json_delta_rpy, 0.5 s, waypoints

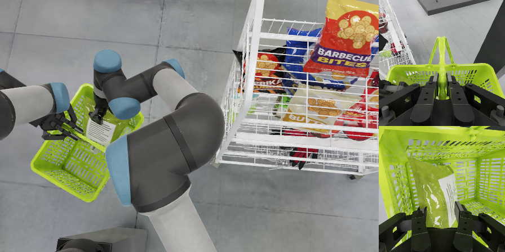R 456 306 654, -33 18 -93, -81 45 37, 41. L 365 351 780, -31 -67 -67, -91 42 0, 12. Camera 164 -11 1911, 22 2 -97, 10 -99 0

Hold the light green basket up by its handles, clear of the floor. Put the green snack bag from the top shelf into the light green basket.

{"right": {"position": {"x": 24.1, "y": -14.5, "z": 69.4}, "rotation": {"roll": 0.1, "pitch": 0.0, "yaw": 0.0}}, "left": {"grip": 0.00}}
